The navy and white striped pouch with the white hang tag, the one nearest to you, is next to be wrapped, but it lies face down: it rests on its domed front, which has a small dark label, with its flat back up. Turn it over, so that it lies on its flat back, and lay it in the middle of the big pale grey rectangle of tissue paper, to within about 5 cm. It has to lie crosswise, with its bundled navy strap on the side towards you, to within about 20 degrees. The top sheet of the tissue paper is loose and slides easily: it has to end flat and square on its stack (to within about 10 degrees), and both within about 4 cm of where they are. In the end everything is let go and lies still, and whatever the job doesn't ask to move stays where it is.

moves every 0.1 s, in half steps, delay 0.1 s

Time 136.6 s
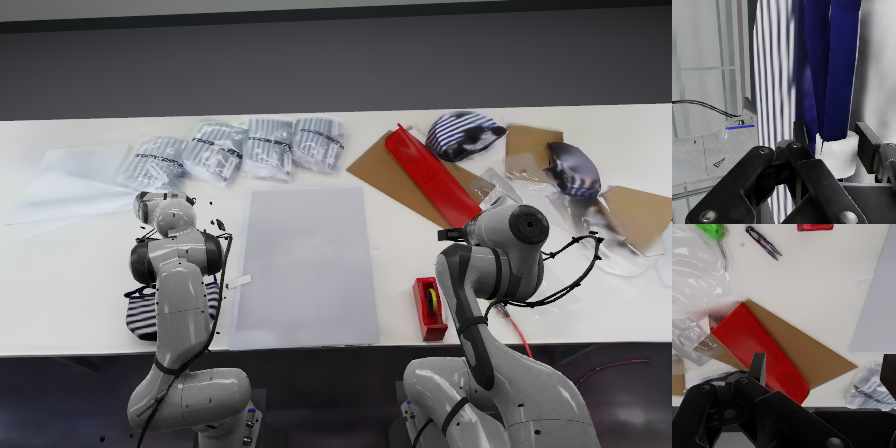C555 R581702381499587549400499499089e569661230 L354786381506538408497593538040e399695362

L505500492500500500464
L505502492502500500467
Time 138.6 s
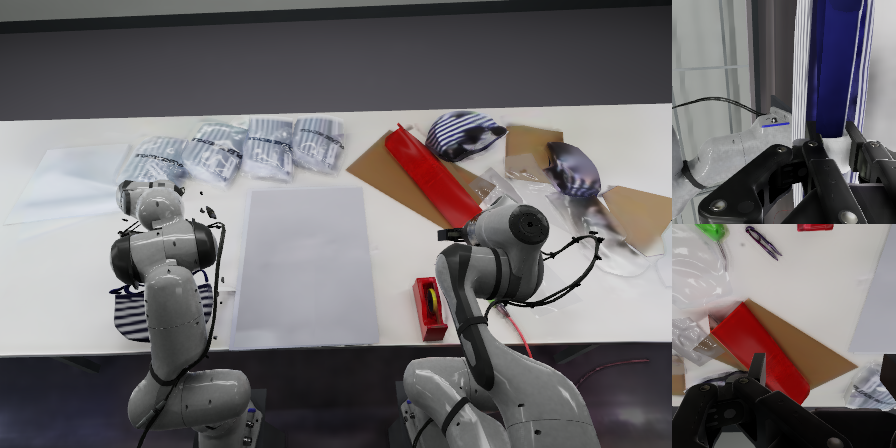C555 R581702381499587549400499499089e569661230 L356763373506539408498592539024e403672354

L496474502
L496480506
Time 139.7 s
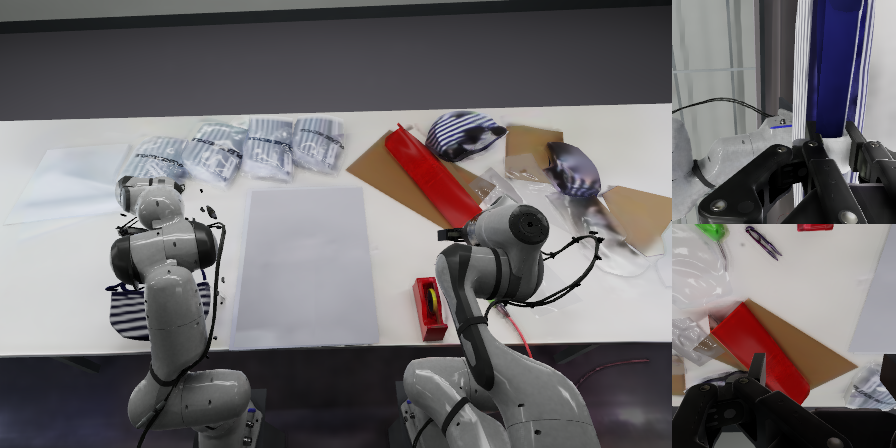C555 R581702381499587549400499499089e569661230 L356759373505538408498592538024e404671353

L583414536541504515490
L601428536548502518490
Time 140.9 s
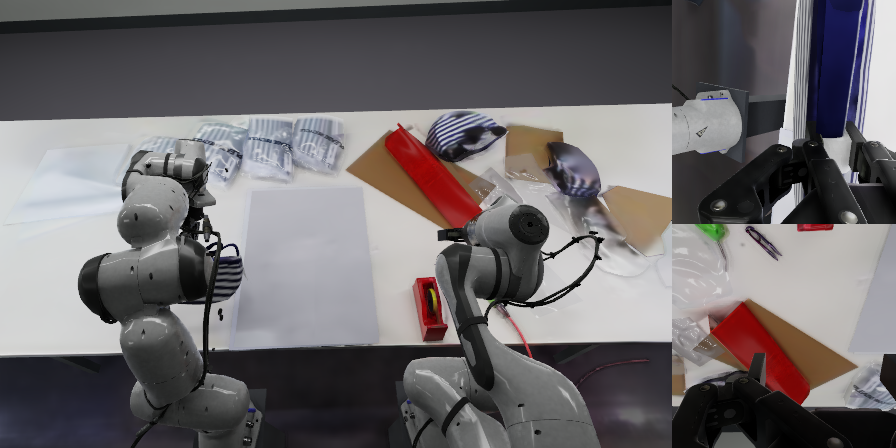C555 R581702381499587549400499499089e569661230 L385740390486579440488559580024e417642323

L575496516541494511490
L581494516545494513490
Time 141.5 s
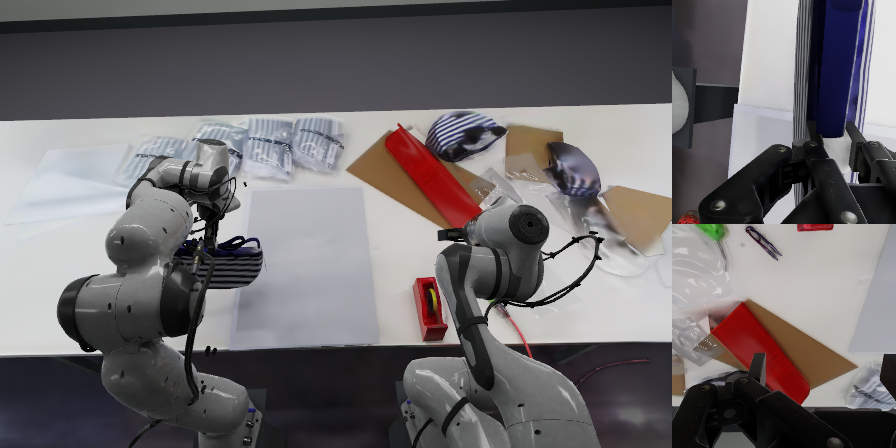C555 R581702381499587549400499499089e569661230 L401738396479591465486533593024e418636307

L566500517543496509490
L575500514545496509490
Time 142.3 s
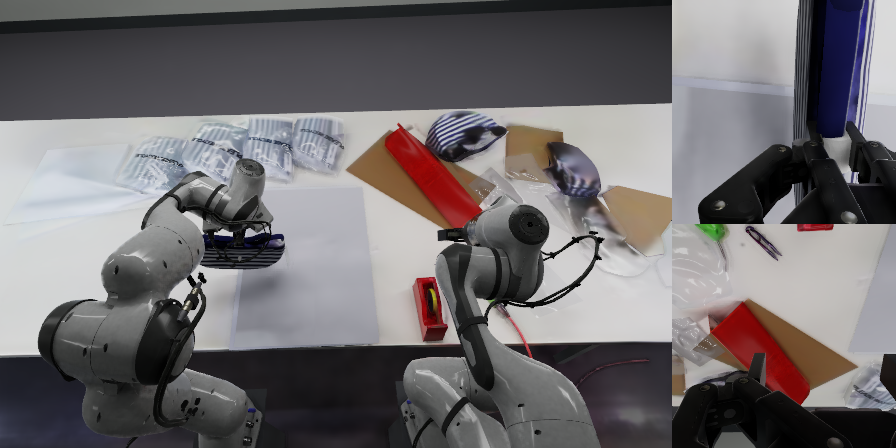C555 R581702381499587549400499499089e569661230 L420739403467594502488493599024e418633292

L608508516562500503490
L605510514562502499490
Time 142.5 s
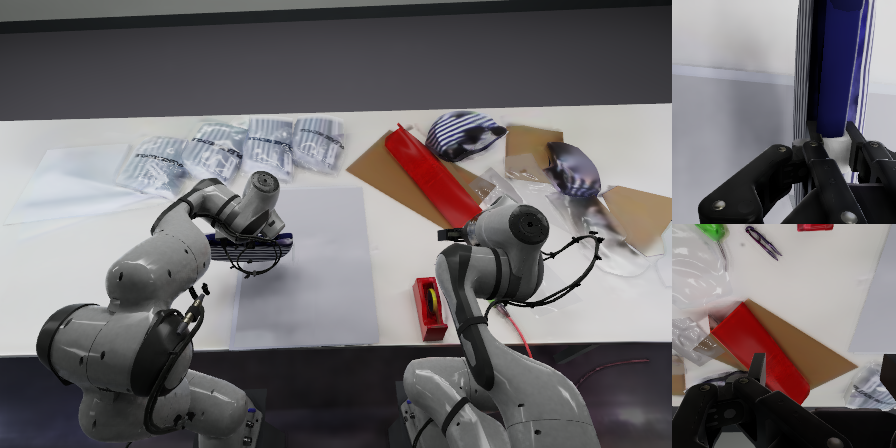C555 R581702381499587549400499499089e569661230 L427740405464592516491479597024e419633290

L603510512564502495490
L601512512563502491490
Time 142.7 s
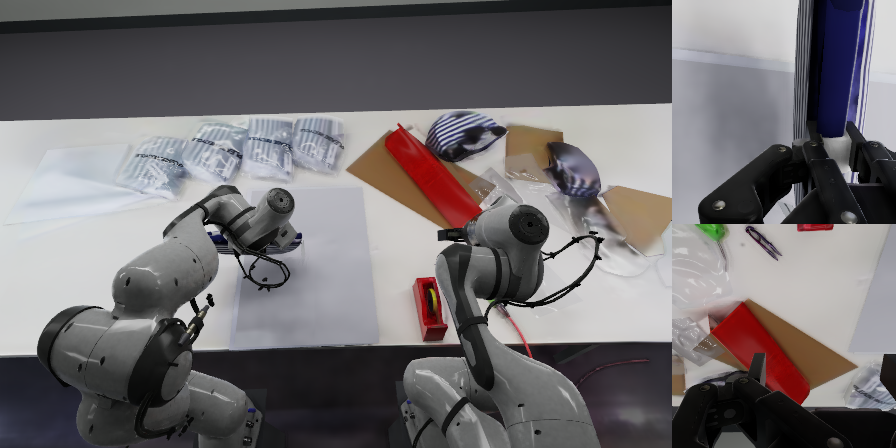C555 R581702381499587549400499499089e569661230 L435741407462587530494465593024e420633288

L599516510561504487490
L597518508559504483490
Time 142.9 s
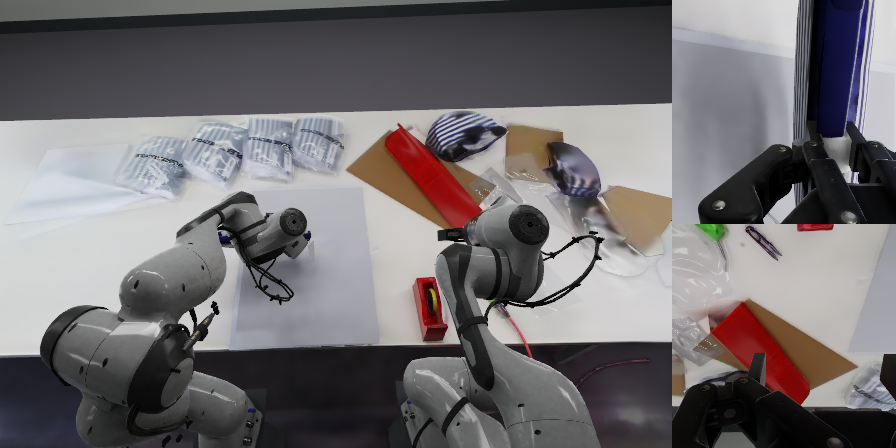C555 R581702381499587549400499499089e569661230 L442743408462581544497451587024e421633287

L593532507559504479490
L593546507556504478490
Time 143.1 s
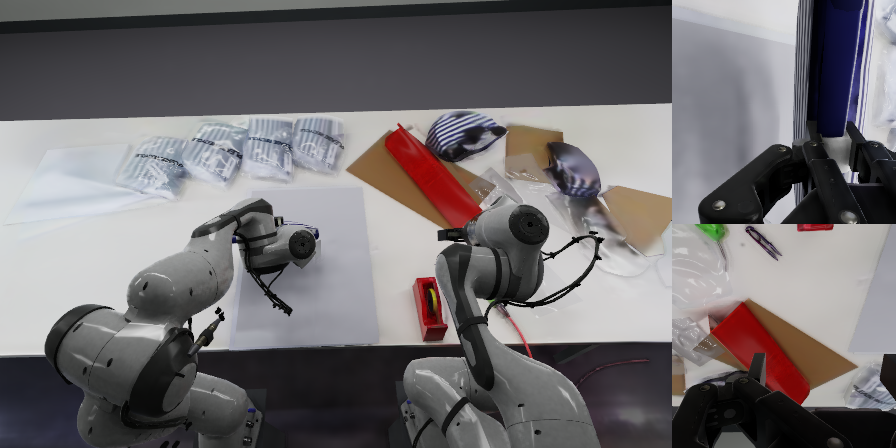C555 R581702381499587549400499499089e569661230 L448743410463573558499438578024e422633287

L589568503552504474490
L584584501546504470490
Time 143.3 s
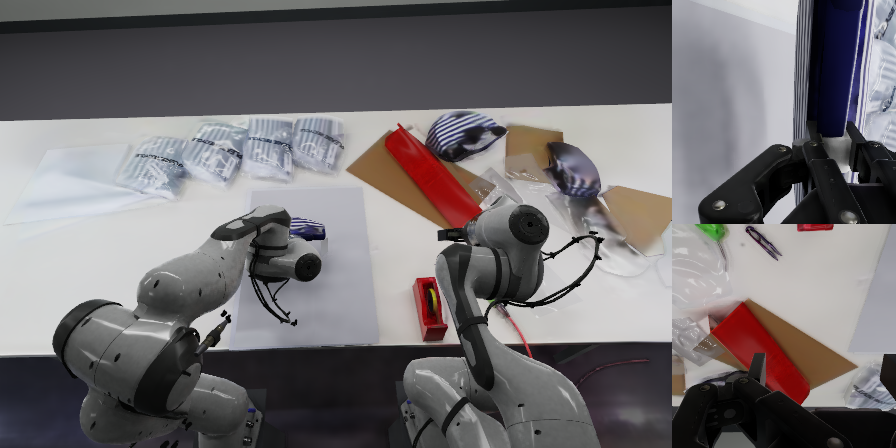C555 R581702381499587549400499499089e569661230 L453746410467564569500426568024e424633289

L564576499534500473490
L546584498528498476490
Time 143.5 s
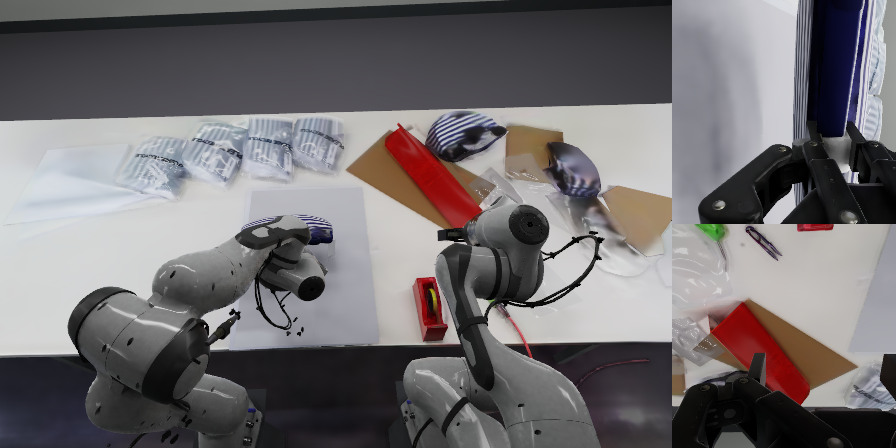C555 R581702381499587549400499499089e569661230 L458751411471556578499419558024e427634294

L536590495524498476490
L530590494522498478490
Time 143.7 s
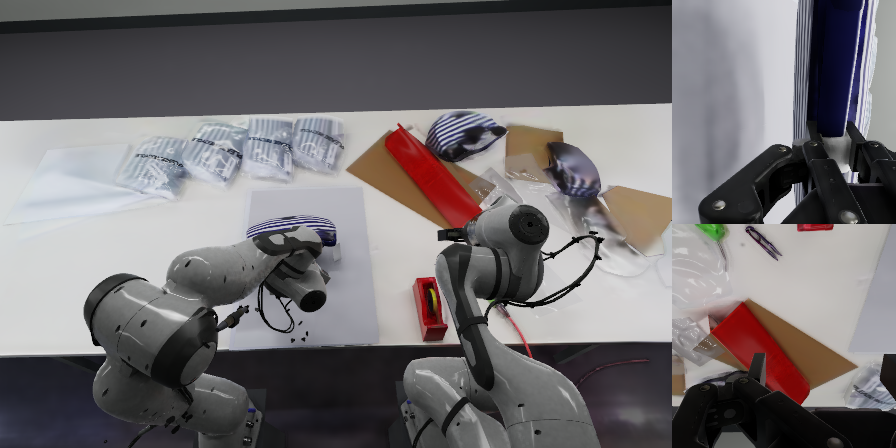C555 R581702381499587549400499499089e569661230 L461756411474551582497415552024e429635300

L527602486515498481490
L523608480509498483490
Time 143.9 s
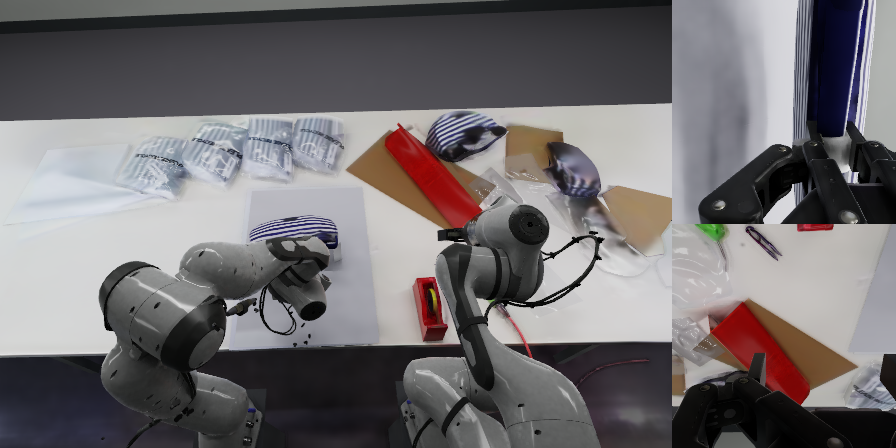C555 R581702381499587549400499499089e569661230 L462762412475546585495412546024e431636306

L519588480503498486490
L520586472501496486490
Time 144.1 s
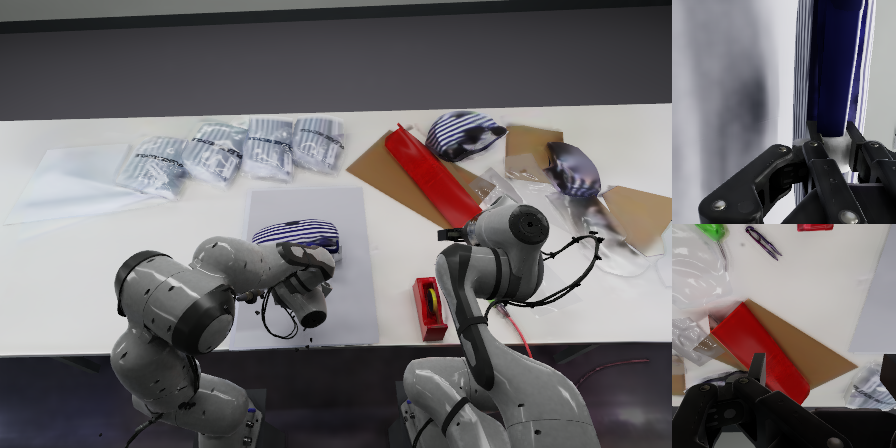C555 R581702381499587549400499499089e569661230 L462768411476544587494410544024e433639313

L522586468499496488490
L525584462499496488490
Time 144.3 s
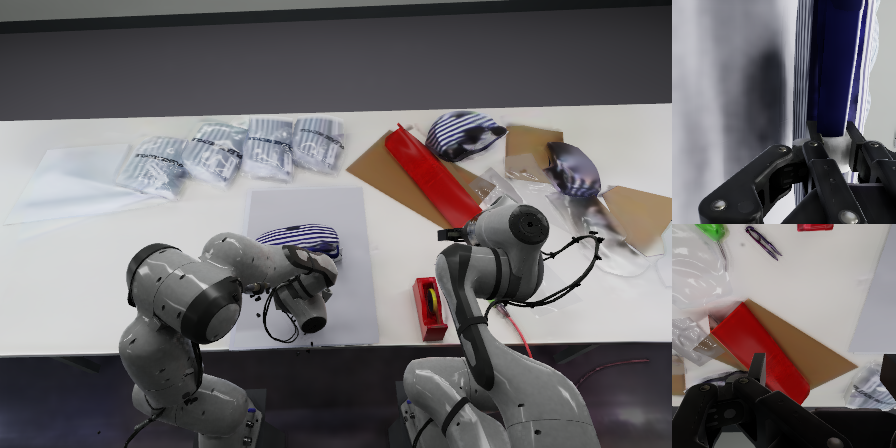C555 R581702381499587549400499499089e569661230 L462774409477544587494410544024e434641317

L525586458499496488490
L521576462493498489490
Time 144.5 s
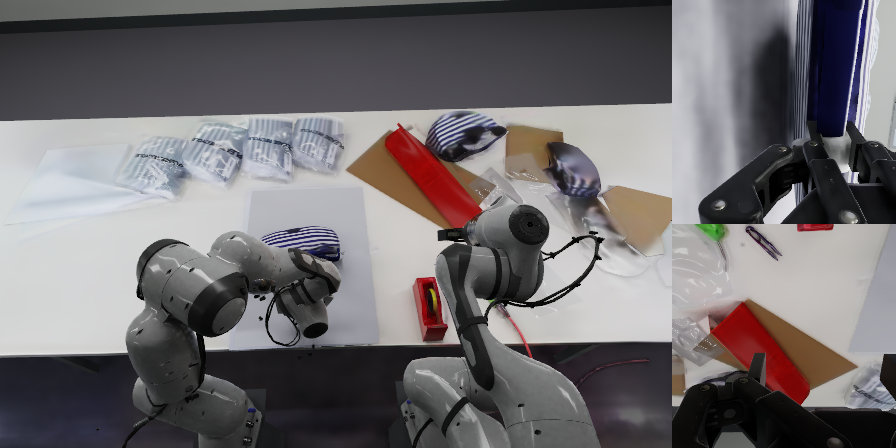C555 R581702381499587549400499499089e569661230 L463777408476541588494409541024e436643321

L515568467489498489490
L512560471489496489514
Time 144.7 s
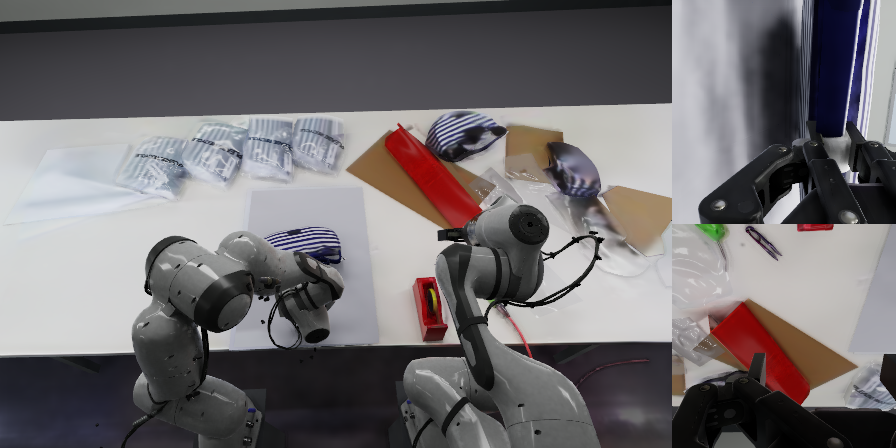C555 R581702381499587549400499499089e569661230 L465780407477540589494408540024e438645323

L508554475489496489509
L508556471489496489515
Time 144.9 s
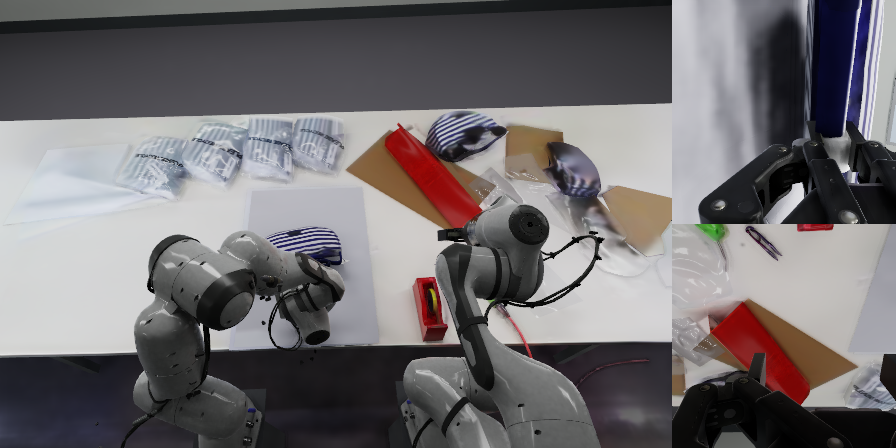C555 R581702381499587549400499499089e569661230 L465781406477540589494409540027e438645324

L508556469489494489509
L511546459491494489507
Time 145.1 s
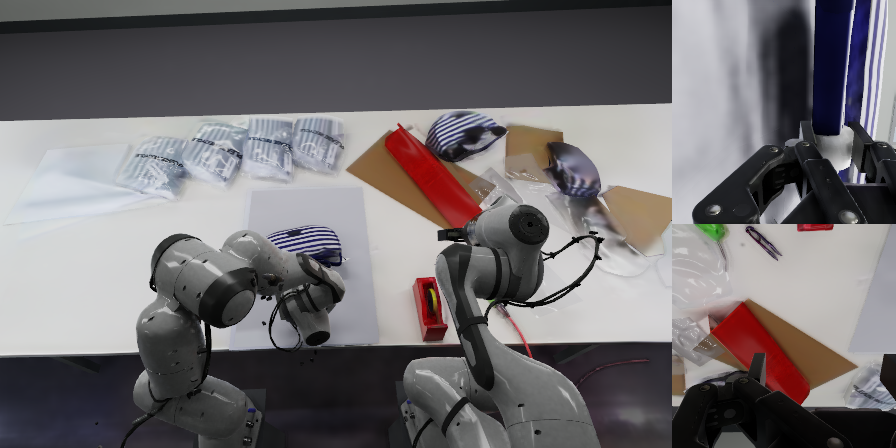C555 R581702381499587549400499499089e569661230 L465783406478542588494409541035e439646325

L514538451493494489500
L517526438495494490500
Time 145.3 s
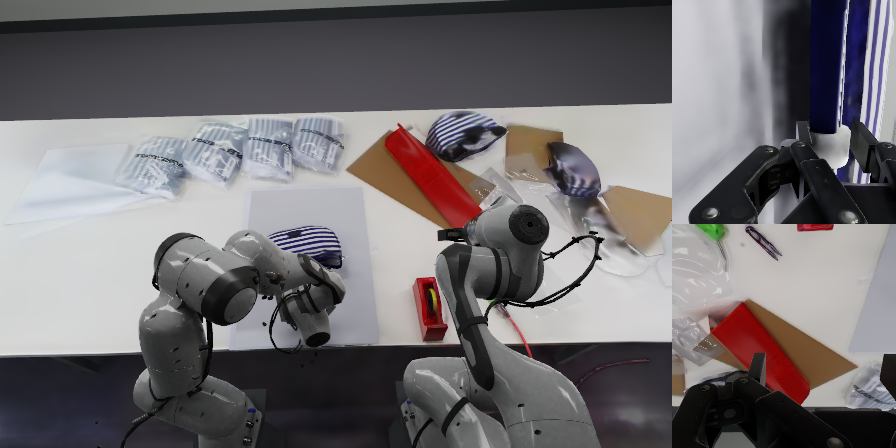C555 R581702381499587549400499499089e569661230 L466785405478543588493410542039e439647327

L516518426495494490500
L512502419495494490500
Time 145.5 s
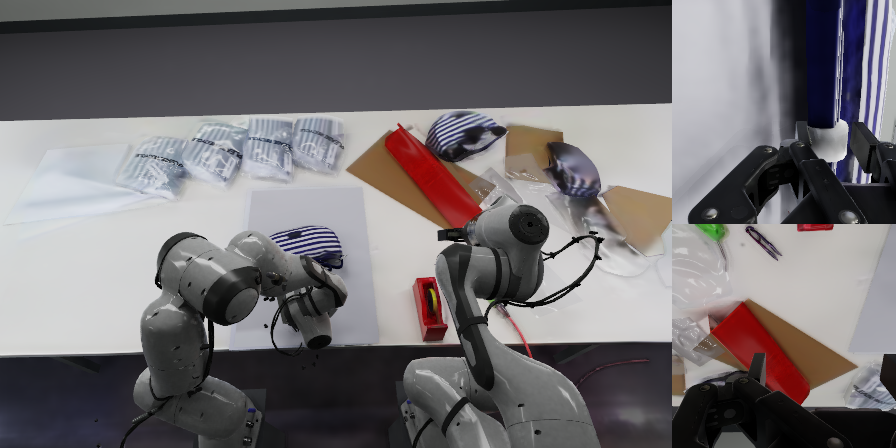C555 R581702381499587549400499499089e569661230 L467786403479542588493410542040e440647327

L507486415493492491500
L502458422495492492509
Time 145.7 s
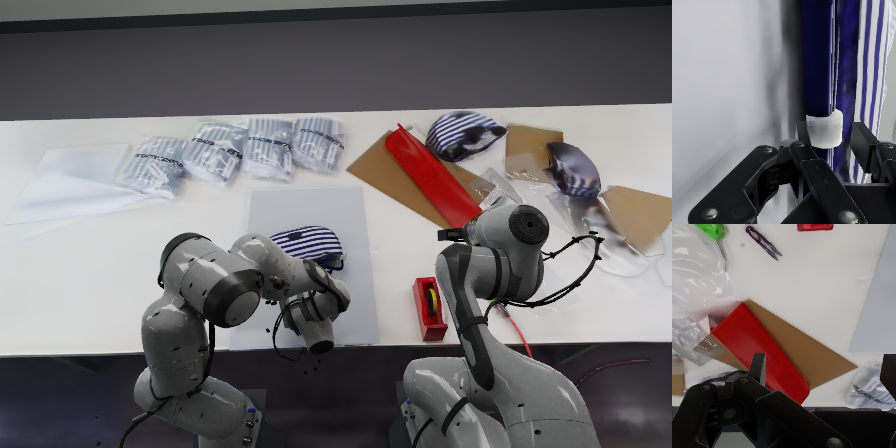C555 R581702381499587549400499499089e569661230 L469786399479543588493410542040e441647325

L497434430495492492509
L491418442495494492512
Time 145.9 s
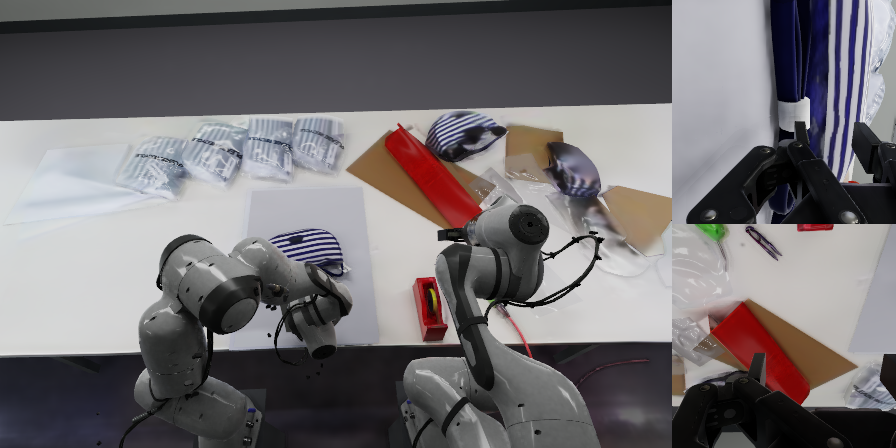C555 R581702381499587549400499499089e569661230 L471783396478542588492409542046e441645322

L488410451494496494505
L485420457492496495507
